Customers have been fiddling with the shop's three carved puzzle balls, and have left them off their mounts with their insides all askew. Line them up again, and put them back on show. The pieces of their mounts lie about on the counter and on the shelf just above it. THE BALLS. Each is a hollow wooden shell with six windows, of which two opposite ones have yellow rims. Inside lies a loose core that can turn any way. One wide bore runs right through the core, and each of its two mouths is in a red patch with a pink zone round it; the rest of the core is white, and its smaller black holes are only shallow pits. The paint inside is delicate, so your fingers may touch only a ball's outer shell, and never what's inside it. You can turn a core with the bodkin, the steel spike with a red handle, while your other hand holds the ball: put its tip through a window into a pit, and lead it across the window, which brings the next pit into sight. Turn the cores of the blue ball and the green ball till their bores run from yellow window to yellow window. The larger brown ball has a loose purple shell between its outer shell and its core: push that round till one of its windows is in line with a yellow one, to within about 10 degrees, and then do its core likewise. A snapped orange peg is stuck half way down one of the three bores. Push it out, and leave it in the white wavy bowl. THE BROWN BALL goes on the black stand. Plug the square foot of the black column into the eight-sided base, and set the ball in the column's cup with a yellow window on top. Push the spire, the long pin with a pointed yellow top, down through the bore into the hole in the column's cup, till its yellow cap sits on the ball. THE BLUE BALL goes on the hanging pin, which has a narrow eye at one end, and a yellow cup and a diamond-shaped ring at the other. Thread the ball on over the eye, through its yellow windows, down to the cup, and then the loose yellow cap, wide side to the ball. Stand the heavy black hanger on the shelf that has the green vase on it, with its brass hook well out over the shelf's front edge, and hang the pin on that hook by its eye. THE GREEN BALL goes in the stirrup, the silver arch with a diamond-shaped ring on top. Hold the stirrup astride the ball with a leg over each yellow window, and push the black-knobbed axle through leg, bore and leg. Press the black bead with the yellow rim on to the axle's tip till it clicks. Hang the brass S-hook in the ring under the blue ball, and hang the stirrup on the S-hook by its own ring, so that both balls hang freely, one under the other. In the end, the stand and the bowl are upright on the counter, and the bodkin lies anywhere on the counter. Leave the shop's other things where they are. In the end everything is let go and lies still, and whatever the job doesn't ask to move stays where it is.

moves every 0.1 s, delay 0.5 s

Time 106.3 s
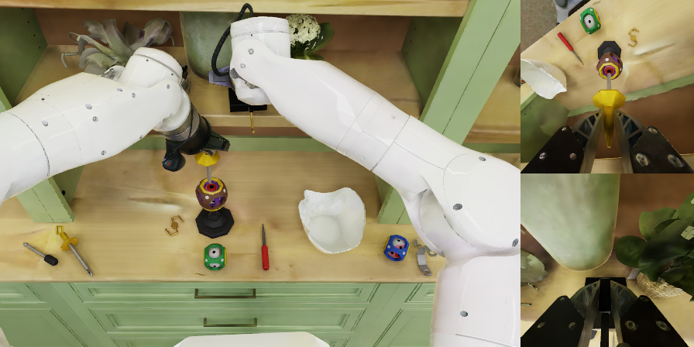C550 R498628419492565575599500511014e566596317 L478658400519588544408500540014e427577298

R499507499500500499519 L499504499
R499506499500499499519
R498507497499499499514
R498512496
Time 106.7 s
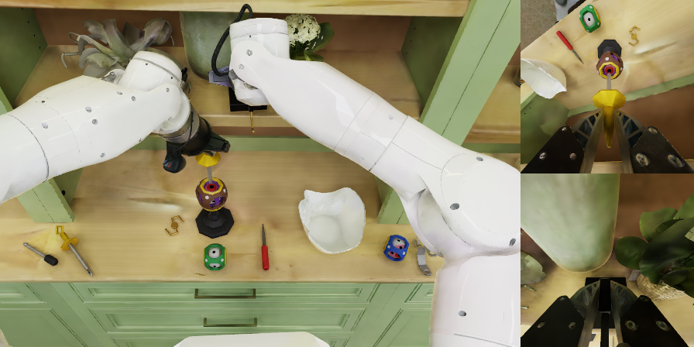C550 R499629420493565576599500510014e565596317 L478659401520587545408501540014e427577298

R497513496
R497513496497499499500
R498511497
R499506499
